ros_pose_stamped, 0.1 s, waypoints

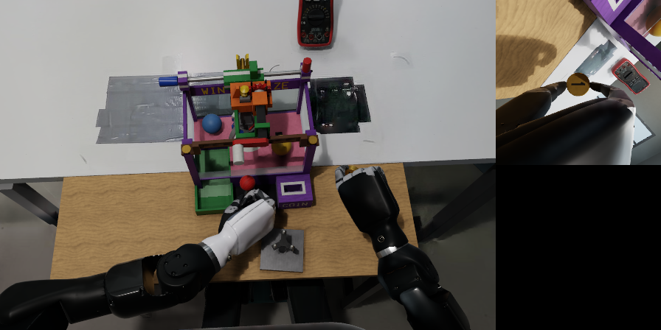R 471 -188 76, 79 -5 -61, 49 65 58, 29, tips -6 86 169, -6 139 177, -16 97 119, -34 98 119, -51 98 109. L 444 3 49, 89 3 -46, 5 -100 2, 19, tips -14 96 169, -14 142 176, 1 103 122, 22 107 121, 38 110 118. Camera 149 -7 872, 40 1 -92, -3 -100 -3
right_pose: {position: {x: 0.4707, y: -0.1885, z: 0.0760}, orientation: {x: 0.383, y: 0.810, z: 0.164, w: 0.411}}
right_gripper: {position: 0.0293}
right_thumb: {thumb_x: -0.0056, thumb_y: 0.0863, thumb_z: 0.1688}
right_index: {index_x: -0.0058, index_y: 0.1392, index_z: 0.1771}
right_middle: {middle_x: -0.0163, middle_y: 0.0965, middle_z: 0.1193}
right_ring: {ring_x: -0.0340, ring_y: 0.0976, ring_z: 0.1191}
right_little: {little_x: -0.0508, little_y: 0.0978, little_z: 0.1087}
left_pose: {position: {x: 0.4435, y: 0.0026, z: 0.0490}, orientation: {x: -0.855, y: -0.027, z: -0.518, w: 0.002}}
left_gripper: {position: 0.0194}
left_thumb: {thumb_x: -0.0137, thumb_y: 0.0958, thumb_z: 0.1690}
left_index: {index_x: -0.0144, index_y: 0.1424, index_z: 0.1760}
left_middle: {middle_x: 0.0011, middle_y: 0.1031, middle_z: 0.1216}
left_ring: {ring_x: 0.0218, ring_y: 0.1068, ring_z: 0.1208}
left_little: {little_x: 0.0376, little_y: 0.1099, little_z: 0.1177}

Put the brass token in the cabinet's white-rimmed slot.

right_pose: {position: {x: 0.4696, y: -0.1962, z: 0.0809}, orientation: {x: 0.304, y: 0.825, z: 0.155, w: 0.450}}
right_gripper: {position: 0.0000}
right_thumb: {thumb_x: -0.0056, thumb_y: 0.0861, thumb_z: 0.1688}
right_index: {index_x: -0.0058, index_y: 0.1393, index_z: 0.1771}
right_middle: {middle_x: -0.0163, middle_y: 0.0966, middle_z: 0.1193}
right_ring: {ring_x: -0.0339, ring_y: 0.0976, ring_z: 0.1190}
left_pose: {position: {x: 0.4422, y: -0.0018, z: 0.0387}, orientation: {x: -0.854, y: -0.027, z: -0.520, w: 0.003}}
left_gripper: {position: 0.0000}
left_index: {index_x: -0.0144, index_y: 0.1422, index_z: 0.1760}
left_middle: {middle_x: 0.0011, middle_y: 0.1031, middle_z: 0.1215}
